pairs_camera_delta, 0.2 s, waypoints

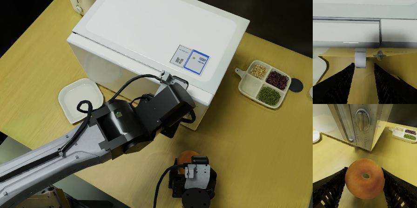R 94 167 666, 2 -60 80, 100 2 -1, 74. L 27 12 608, 28 -18 94, 88 44 -18, 46. Camera 765, 0 -38 -93

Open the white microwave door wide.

R: position x=+0 y=+2 z=+4 rotation rx=-0.8 ry=+0.1 rz=-0.1 grip=-2 | L: position x=+0 y=-4 z=+6 rotation rx=+0.7 ry=-0.5 rz=-0.1 grip=-45
